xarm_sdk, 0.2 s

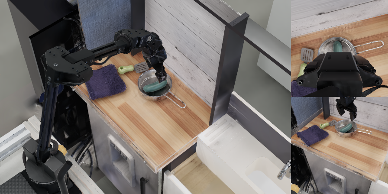R 391 49 90, 20 -5 -98, -24 -97 0, 51. Camera -195 -615 1212, 37 45 -81, 77 -64 -1
arm.set_servo_cartesian([391.2, 49.4, 89.9, 179.9, -12.2, -13.7])
arm.set_gripper_position(834)

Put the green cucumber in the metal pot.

arm.set_servo_cartesian([391.5, 51.5, 95.3, 180.1, -12.4, -13.4])
arm.set_gripper_position(850)
